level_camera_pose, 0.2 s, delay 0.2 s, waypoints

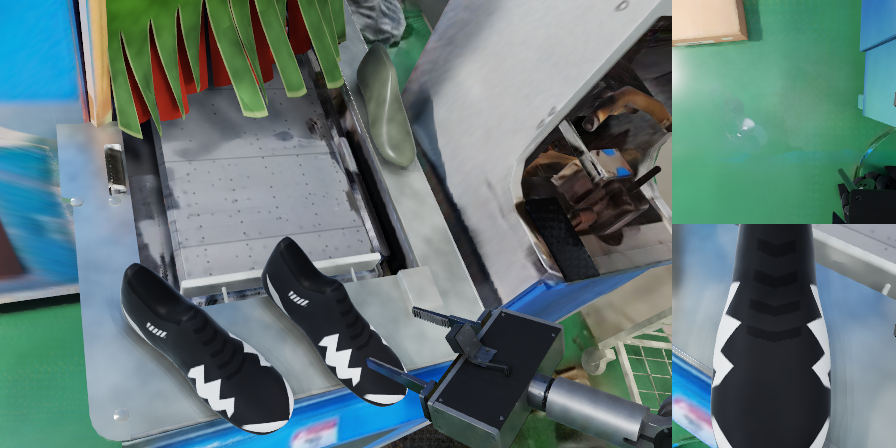R 259 584 235, -56 67 50, 66 0 75, 92. L -312 599 64, -11 95 30, 94 0 33, 92. Camera 705, 24 81 54, 96 -29 0
R565646309444567550566500575092 L422650266489595530594500533092

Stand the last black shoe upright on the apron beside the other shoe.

R570640307444567550567500575092
